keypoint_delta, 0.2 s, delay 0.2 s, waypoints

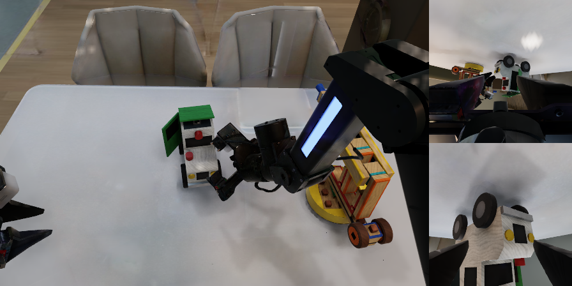R 20 604 428, -60 67 44, -65 -8 -76, 82. L -309 526 257, 69 60 40, -58 13 80, 52. Camera 702, 0 76 64, 100 0 0

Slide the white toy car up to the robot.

R482488487547505513511506537 L500500499497502505503500498
